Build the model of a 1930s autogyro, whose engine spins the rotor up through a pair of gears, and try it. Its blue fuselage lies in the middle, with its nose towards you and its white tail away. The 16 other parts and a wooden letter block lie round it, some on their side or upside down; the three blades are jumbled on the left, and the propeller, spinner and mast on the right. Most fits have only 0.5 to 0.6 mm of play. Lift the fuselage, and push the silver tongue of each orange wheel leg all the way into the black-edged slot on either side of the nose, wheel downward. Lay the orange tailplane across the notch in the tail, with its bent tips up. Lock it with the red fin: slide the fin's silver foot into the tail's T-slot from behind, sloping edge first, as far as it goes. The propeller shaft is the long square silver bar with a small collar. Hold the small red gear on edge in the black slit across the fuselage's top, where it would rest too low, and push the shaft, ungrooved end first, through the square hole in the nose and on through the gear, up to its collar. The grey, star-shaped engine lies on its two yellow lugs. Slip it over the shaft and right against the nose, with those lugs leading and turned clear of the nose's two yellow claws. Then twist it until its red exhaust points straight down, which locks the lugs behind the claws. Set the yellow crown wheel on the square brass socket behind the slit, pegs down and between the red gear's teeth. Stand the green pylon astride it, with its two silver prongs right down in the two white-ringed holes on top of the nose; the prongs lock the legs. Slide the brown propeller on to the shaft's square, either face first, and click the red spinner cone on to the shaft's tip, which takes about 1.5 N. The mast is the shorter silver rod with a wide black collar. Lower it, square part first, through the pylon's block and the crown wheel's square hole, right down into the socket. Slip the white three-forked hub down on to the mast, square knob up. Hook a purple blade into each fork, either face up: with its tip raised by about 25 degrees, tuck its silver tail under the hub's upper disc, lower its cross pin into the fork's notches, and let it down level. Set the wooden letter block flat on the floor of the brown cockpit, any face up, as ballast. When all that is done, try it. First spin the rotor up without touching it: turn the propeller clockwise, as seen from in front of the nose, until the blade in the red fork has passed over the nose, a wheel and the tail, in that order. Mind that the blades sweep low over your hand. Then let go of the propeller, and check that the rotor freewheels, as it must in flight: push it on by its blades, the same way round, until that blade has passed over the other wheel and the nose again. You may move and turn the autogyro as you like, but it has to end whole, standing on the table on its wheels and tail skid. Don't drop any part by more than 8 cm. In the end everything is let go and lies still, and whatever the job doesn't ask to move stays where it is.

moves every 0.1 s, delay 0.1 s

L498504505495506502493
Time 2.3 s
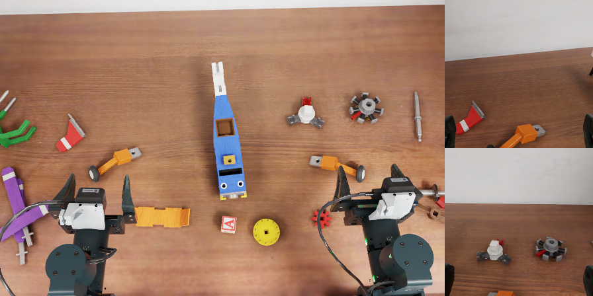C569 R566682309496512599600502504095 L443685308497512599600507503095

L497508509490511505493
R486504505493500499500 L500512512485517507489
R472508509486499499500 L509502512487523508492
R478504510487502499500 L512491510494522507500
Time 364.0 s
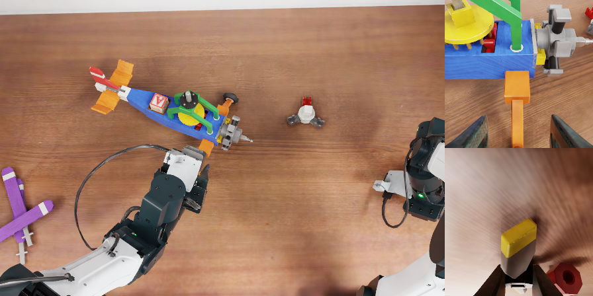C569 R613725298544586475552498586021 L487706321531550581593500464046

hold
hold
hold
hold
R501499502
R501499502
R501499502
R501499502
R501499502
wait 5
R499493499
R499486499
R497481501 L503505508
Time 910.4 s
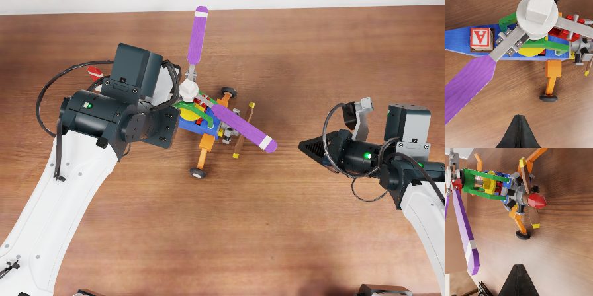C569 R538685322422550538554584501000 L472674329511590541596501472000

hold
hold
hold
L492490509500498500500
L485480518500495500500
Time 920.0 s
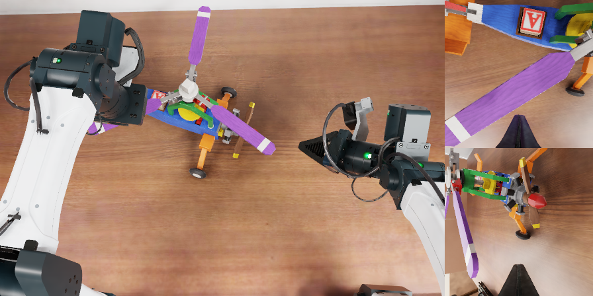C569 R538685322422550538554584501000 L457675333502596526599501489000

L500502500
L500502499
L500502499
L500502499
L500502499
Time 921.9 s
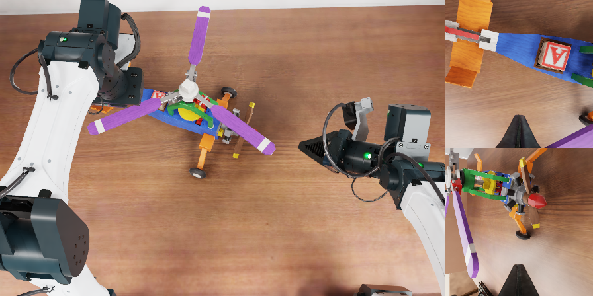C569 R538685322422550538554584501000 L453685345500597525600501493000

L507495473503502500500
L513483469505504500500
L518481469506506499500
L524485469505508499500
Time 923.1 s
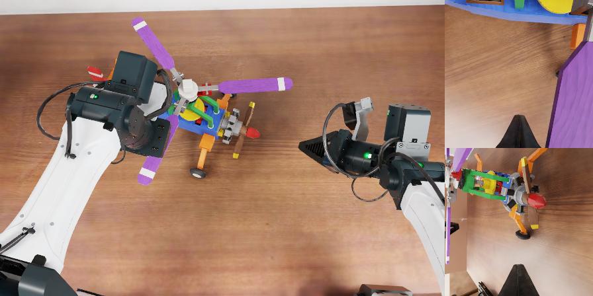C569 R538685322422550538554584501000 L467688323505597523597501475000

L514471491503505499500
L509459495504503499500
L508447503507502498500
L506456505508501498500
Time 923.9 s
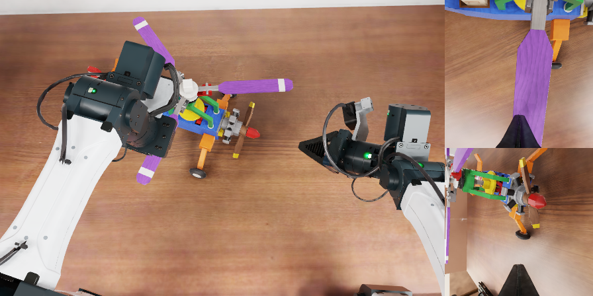C569 R538685322422550538554584501000 L469678321505597522596501471000

L504485501504500499500
L503487501504500499500
L502491500503500499500
L500493500
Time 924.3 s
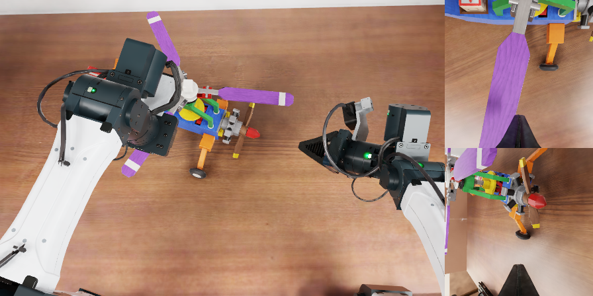C569 R538685322422550538554584501000 L470676321506597524595501470000

L500496500
hold
hold
hold
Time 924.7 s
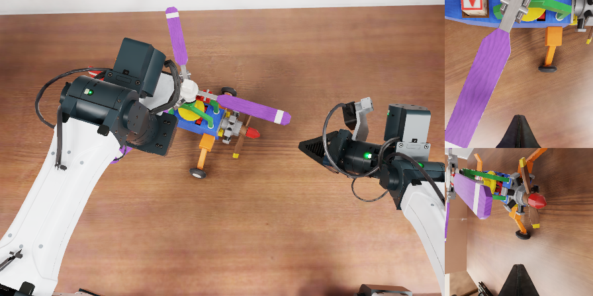C569 R538685322422550538554584501000 L470674321507596526596501470000

hold
hold
hold
hold
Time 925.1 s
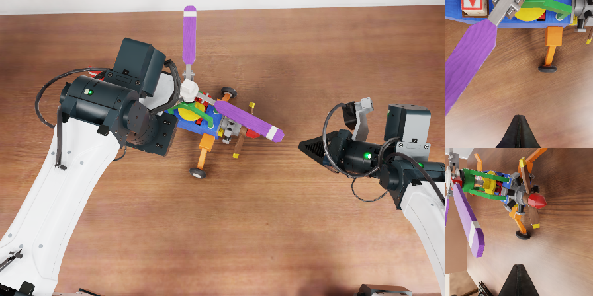C569 R538685322422550538554584501000 L470674321507596526596501471000

hold
hold
hold
hold
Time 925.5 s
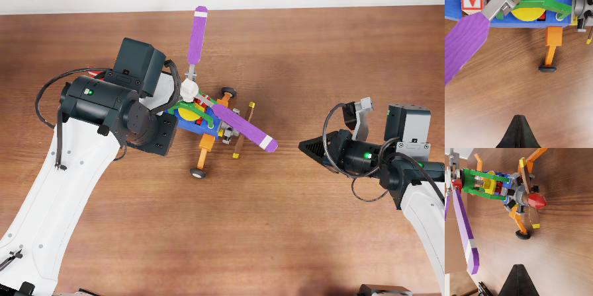C569 R538685322422550538554584501000 L470674321507596526596501471000

hold
hold
L493490514500497500500
L486479529500494500500
L484485541501492500500
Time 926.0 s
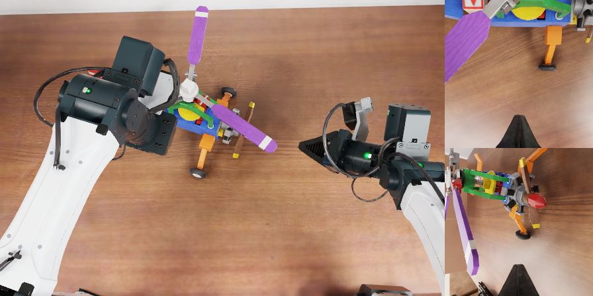C569 R538685322422550538554584501000 L469670324506596527596501473000

L484502540499492500500
L486513531497494501500
L488513525497495501500
L490512520498496501500
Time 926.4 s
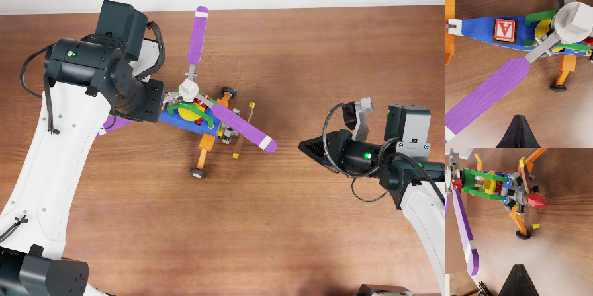C569 R538685322422550538554584501000 L465669334505596528598501480000

L492513517498497501500
L493514515
L494514515499498500500
L495513515
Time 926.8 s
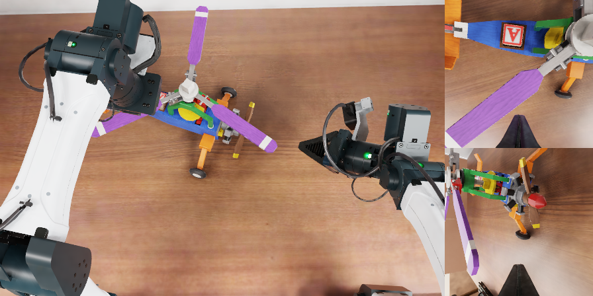C569 R538685322422550538554584501000 L463671337504596527598501483000

L495513513499498500500
L495515513
L495515512498498501500
L495513510
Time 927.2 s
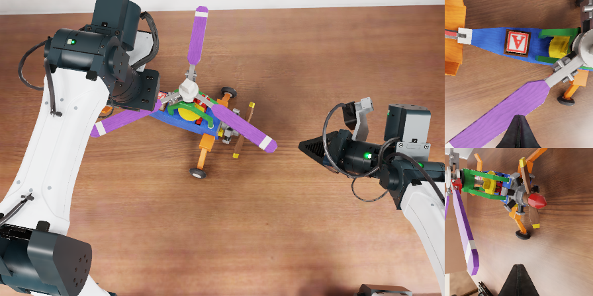C569 R538685322422550538554584501000 L462672339503596528599501484000

L496511508
L497510508
L497509507
L497509507
L497509507
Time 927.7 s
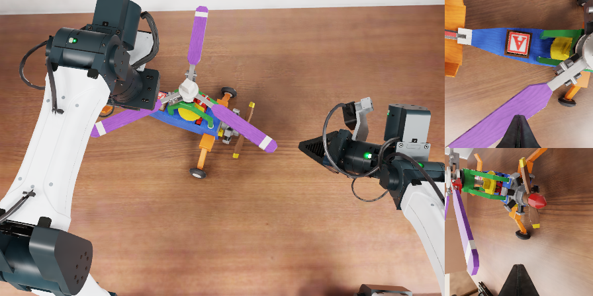C569 R538685322422550538554584501000 L462673340503596527599501484000

L497508506
L498504504
L499500502
hold
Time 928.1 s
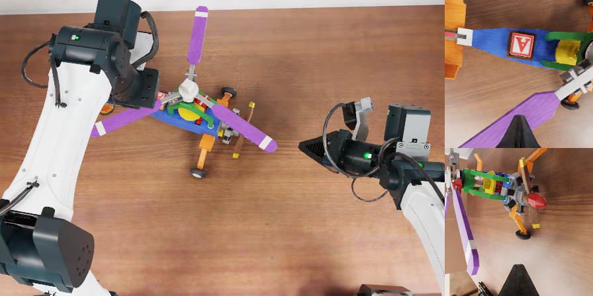C569 R538685322422550538554584501000 L461676341503597526599501485000

hold
hold
hold
L497503513500499500500
L494506525500497500500
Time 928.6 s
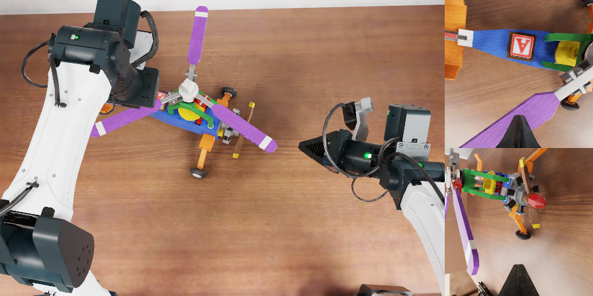C569 R538685322422550538554584501000 L461675343503596527599501485000

L494517521
L497525509
L500526496
L501530485496501500500
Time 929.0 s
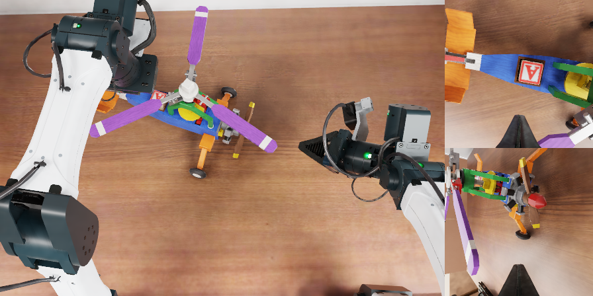C569 R538685322422550538554584501000 L460679350503596529599501488000

L503520473496502501500
L506506465499503500500
L511493461501505500500
L517491460502507500500
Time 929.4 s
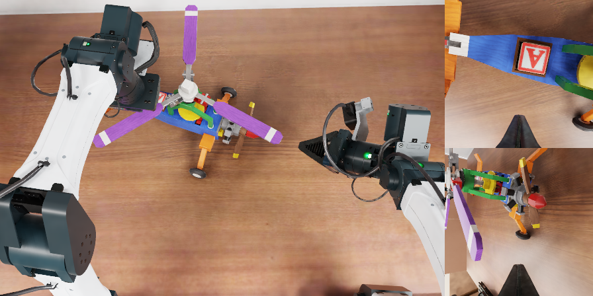C569 R538685322422550538554584501000 L460687343502597525599501487000

L521495465501508500500
L520500468499508500500
L517501474499507500500
L515501477499506500500
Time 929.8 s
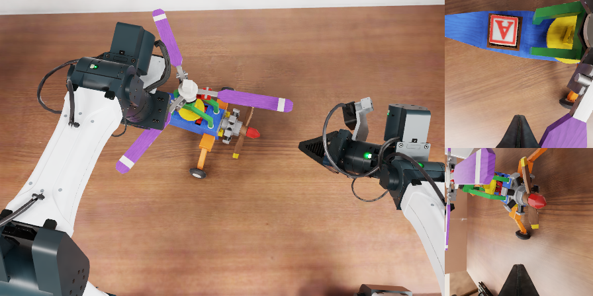C569 R538685322422550538554584501000 L466686336504596526598501480000

L515500480500506500500
L516499481500506500500
L513489483500505500500
L509480484499504500500
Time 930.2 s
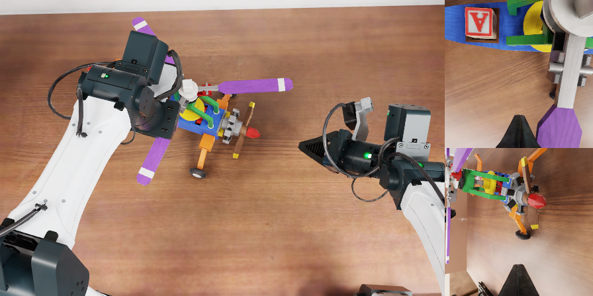C569 R538685322422550538554584501000 L471685332506596526596501474000

L505468487
L505458495503502499500
L505469497503502499500
L504484496
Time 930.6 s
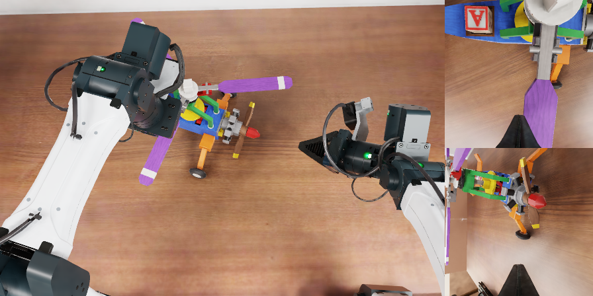C569 R538685322422550538554584501000 L471675330506596526596501473000

L503496494
L503498493
L503498493
L503498494
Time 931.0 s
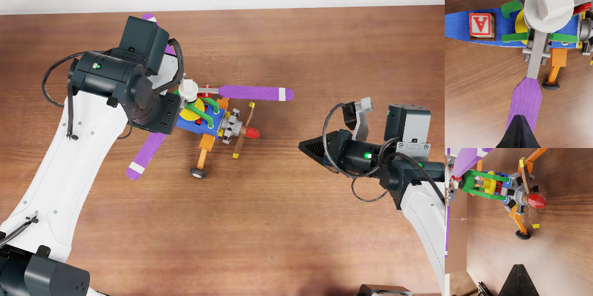C569 R538685322422550538554584501000 L471675330506596526596501473000

L503498495
L501497496
L500497497
L500497498
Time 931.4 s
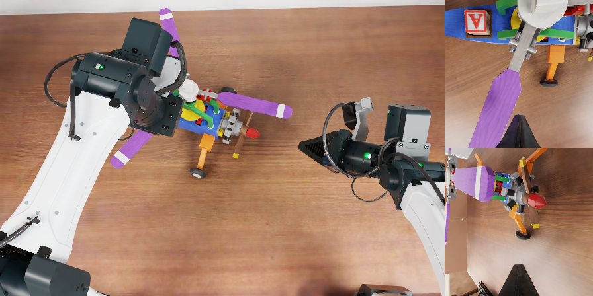C569 R538685322422550538554584501000 L472675329506597525596501471000

L500497498
L500498499
hold
hold
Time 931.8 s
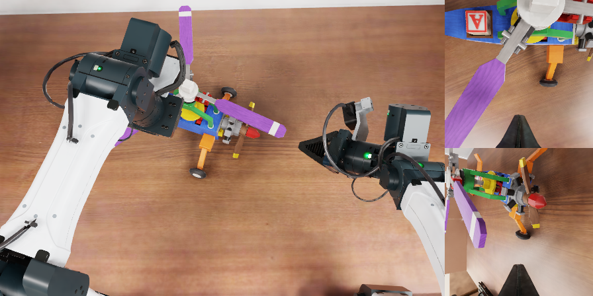C569 R538685322422550538554584501000 L472674329506596525596501471000

hold
hold
hold
hold
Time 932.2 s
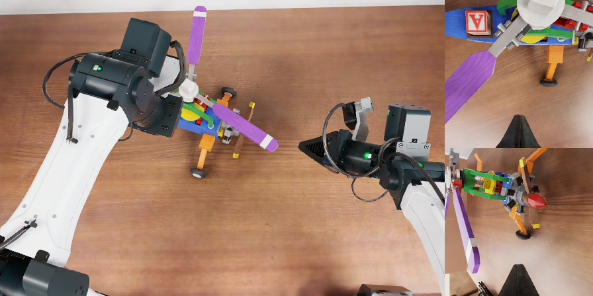C569 R538685322422550538554584501000 L472674329506596525596501471000

hold
hold
hold
L491490512500497500500
L482479525500493500500
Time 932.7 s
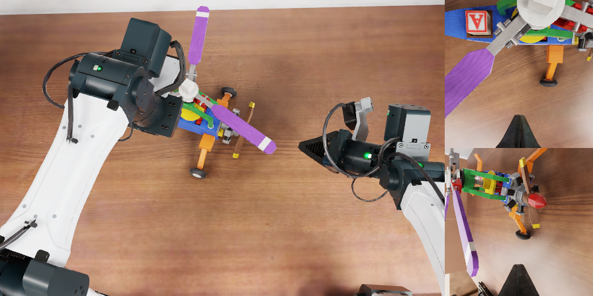C569 R538685322422550538554584501000 L472673328506597524596501471000

L478484537502491499500
L478501537501491500500
L481513529498493501500
L486513524498495501500
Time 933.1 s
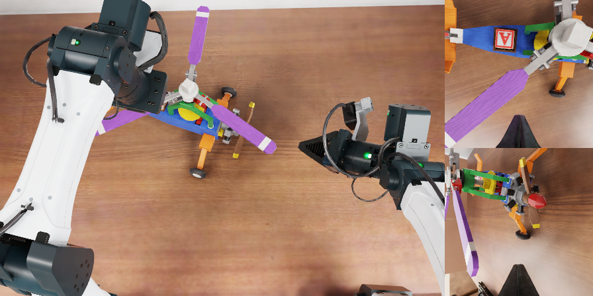C569 R538685322422550538554584501000 L466668337505596528598501480000

L488512520499496500500
L490512517499496500500
L491513516500497500500
L493513516
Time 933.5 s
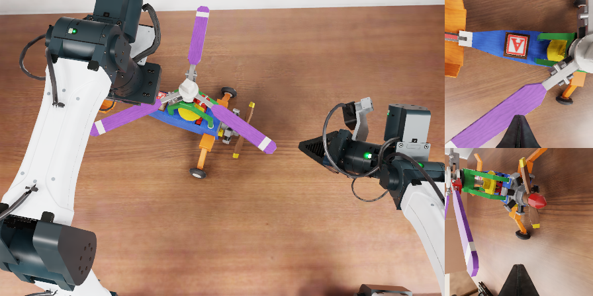C569 R538685322422550538554584501000 L463671341503596526599501484000

L493513513499497500500
L493516512498497500500
L492517513498497500500
L493515512498497500500
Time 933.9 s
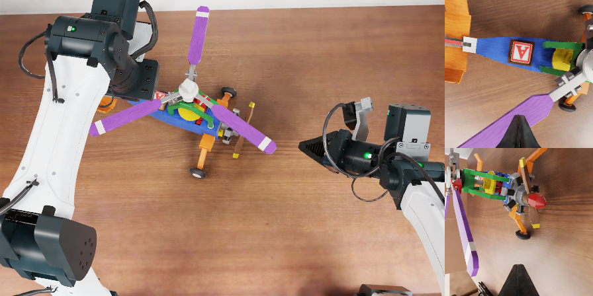C569 R538685322422550538554584501000 L462672344503596528599501485000

L494514509498498501500
L496512508
L496510507
L496510506
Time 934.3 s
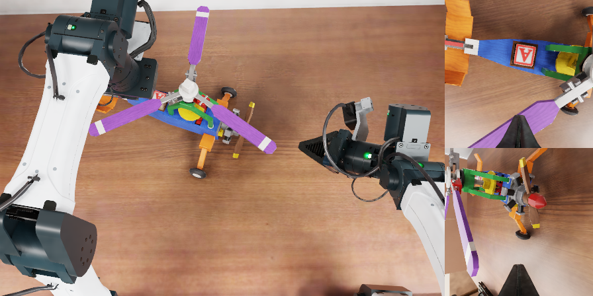C569 R538685322422550538554584501000 L461673345503596527599501486000

L497510507
L497509505
L498506503
L498502501
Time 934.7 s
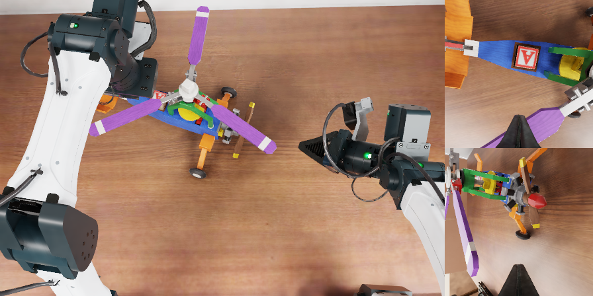C569 R538685322422550538554584501000 L460675346502597526599501487000

hold
hold
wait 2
L500510500
L500519500
